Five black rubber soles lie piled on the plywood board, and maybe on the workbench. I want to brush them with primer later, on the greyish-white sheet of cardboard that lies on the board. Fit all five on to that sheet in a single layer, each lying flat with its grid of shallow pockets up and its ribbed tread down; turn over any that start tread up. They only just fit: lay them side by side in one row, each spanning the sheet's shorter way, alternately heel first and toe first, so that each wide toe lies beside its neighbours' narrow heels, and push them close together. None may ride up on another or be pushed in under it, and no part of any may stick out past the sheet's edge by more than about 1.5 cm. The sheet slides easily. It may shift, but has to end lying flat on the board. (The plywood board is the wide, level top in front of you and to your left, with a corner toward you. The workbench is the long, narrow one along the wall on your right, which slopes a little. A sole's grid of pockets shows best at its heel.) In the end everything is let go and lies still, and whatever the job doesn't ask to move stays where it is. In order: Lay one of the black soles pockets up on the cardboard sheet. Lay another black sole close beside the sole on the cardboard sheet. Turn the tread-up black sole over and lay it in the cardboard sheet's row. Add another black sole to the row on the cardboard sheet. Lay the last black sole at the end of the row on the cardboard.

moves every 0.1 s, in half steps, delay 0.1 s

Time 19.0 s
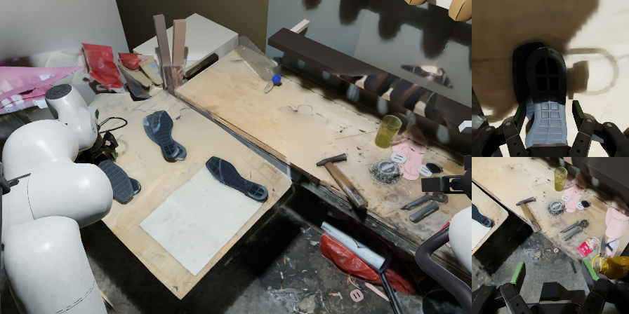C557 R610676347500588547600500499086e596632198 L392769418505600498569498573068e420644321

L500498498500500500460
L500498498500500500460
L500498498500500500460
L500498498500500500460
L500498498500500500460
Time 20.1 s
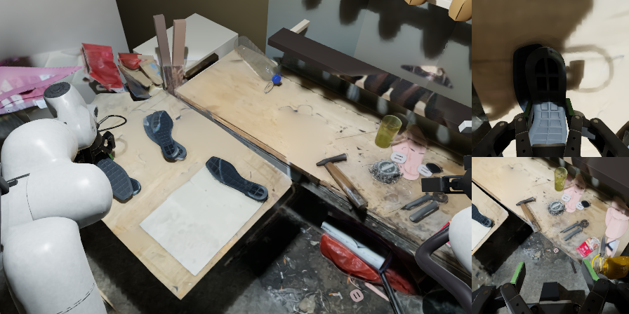C557 R610676347500588547600500499086e596632198 L392764419505600500569497573048e422641319

L597420457
L630452443494494502490
L646474433494492502490
L646484433496490504490
L640486436498488506490
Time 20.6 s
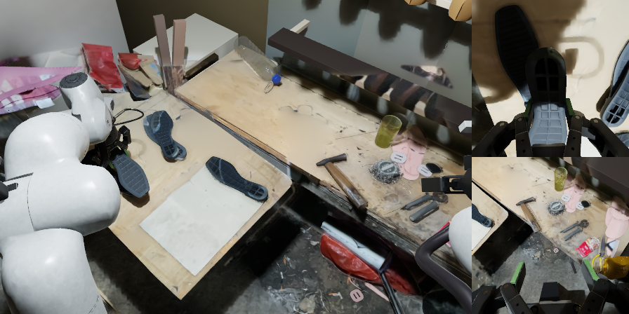C557 R610676347500588547600500499086e596632198 L414755413505600498569498572048e429631313

L634484436500488506490
L630482439500488506490
L628482441500490506490
L626482443501490508490
L626482445501490508490
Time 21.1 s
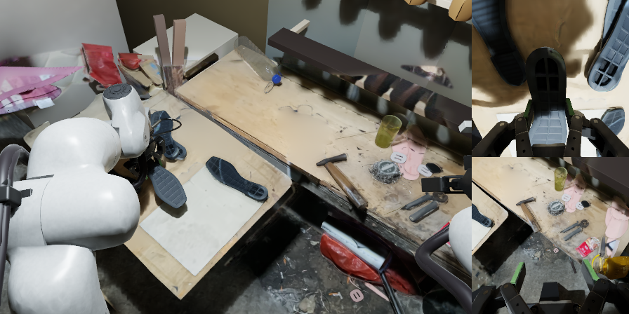C557 R610676347500588547600500499086e596632198 L441755403505600497567499575048e439624307

L625482447503490508490
L625482449503490508490
L623484451503490510490
L615494454503490510490
L607504458503492510490
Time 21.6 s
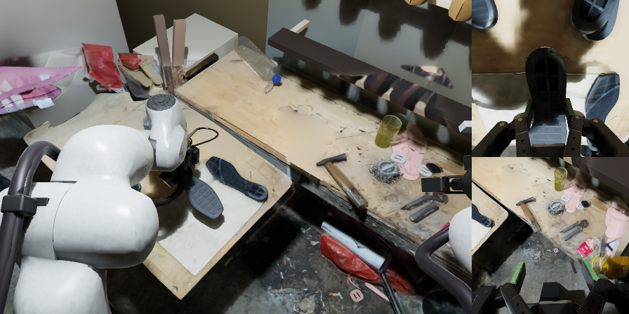C557 R610676347500588547600500499086e596632198 L469756393504600497564500577048e447621302

L570518473503492508490
L535528487503494508490
L506522500502494506490
L495516508502496506490
L493508513502496506490
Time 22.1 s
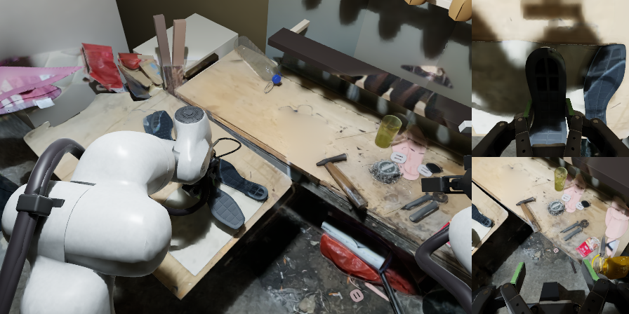C557 R610676347500588547600500499086e596632198 L477759389503600496563501578048e451620301

L493502515504496506490
L493500515504496506490
L493500515502496506490
L495500510502496506490
L499500508
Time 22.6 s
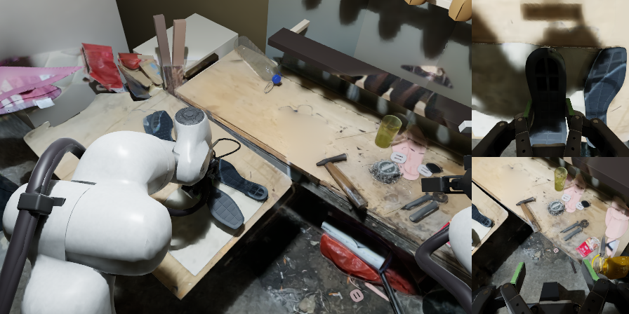C557 R610676347500588547600500499086e596632198 L476759389501600498562501579048e451621302

L503500508
L504500506
L504500506
L502502504
hold
